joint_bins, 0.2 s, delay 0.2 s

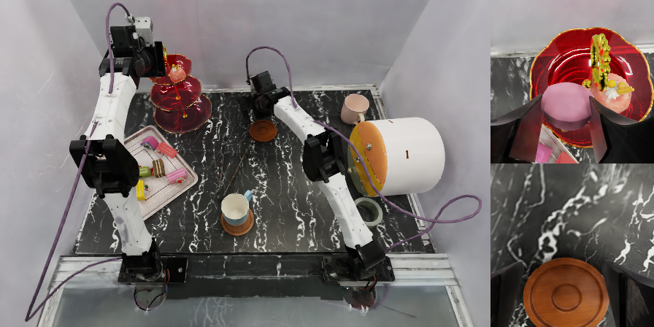R joints 27 155 146 -41 1 2, 575 -23 44, 59 26 -77, 40 -92 0, 87. L joints 2 120 124 -33 4 1, 586 311 278, 87 -3 -49, -4 -100 0, 45. Camera -125 9 848, 51 2 -86, 0 -100 -2

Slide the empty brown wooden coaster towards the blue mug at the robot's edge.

128 130 125 133 128 128 232 128 128 128 128 128 128 181
